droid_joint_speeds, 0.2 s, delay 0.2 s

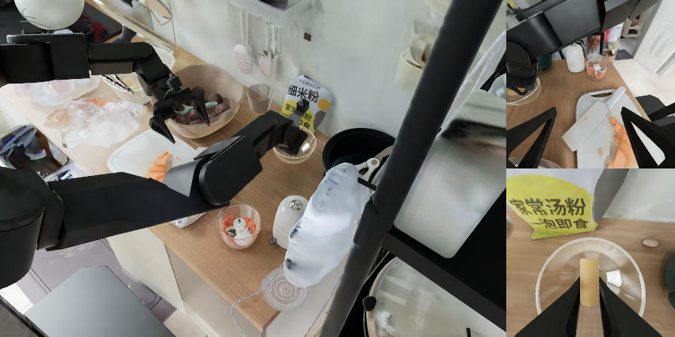R joints -57 4 43 -21 -40 -5 42, 688 -166 40, 51 4 -86, 9 -100 0, 24. L joints 57 -21 -67 54 34 -68 3, 471 -1 151, -17 -89 -41, -98 18 1, 99. Camera 13 -628 940, 47 42 -78, 67 -74 0

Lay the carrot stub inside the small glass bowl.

[-0.02, -0.01, 0.00, 0.04, -0.01, 0.01, -0.01, 0.91, 0.00, 0.00, 0.00, 0.00, 0.00, 0.00, 0.00, 0.00]
